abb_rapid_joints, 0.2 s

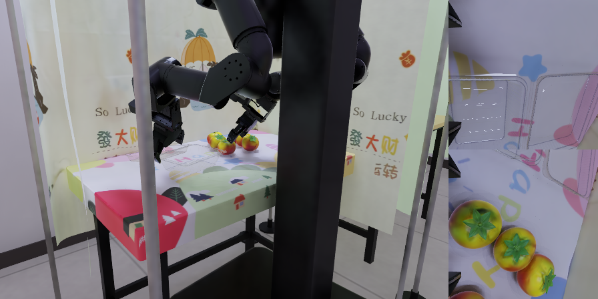R joints 37 -5 20 -126 8 54 1, 262 -102 63, 55 18 -82, 32 -95 0, 100. L joints 37 6 23 -132 42 79 0, 222 245 87, 39 -32 -86, 14 -91 40, 99. Camera -656 837 404, 69 -67 -28, -69 -72 0
T_ROB_R: MoveAbsJ [37.1,-5.4,19.5,-126.2,7.9,53.6,0.8], vmax, fine, tool0;
T_ROB_R: g_MoveTo 100.0;
T_ROB_L: MoveAbsJ [37.4,6.1,22.8,-131.9,41.6,79.0,0.1], vmax, fine, tool0;
T_ROB_L: g_MoveTo 99.4;

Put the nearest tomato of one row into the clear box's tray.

T_ROB_R: MoveAbsJ [33.6,-8.3,21.0,-123.1,0.5,52.5,-5.2], vmax, fine, tool0;
T_ROB_R: g_MoveTo 93.7;
T_ROB_L: MoveAbsJ [36.9,9.4,20.0,-128.2,47.5,74.7,5.7], vmax, fine, tool0;
T_ROB_L: g_MoveTo 85.7;
